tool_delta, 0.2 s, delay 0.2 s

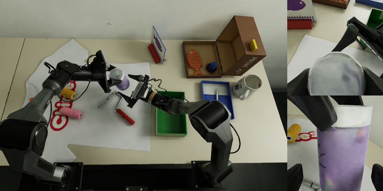R -60 755 372, -84 17 51, 48 -18 86, 89. L -99 692 387, 73 62 30, 38 0 -92, 63. Camera 874, 3 92 39, 100 -3 0

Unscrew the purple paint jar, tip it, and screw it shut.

R500503517498500501501 L500500500500500500484
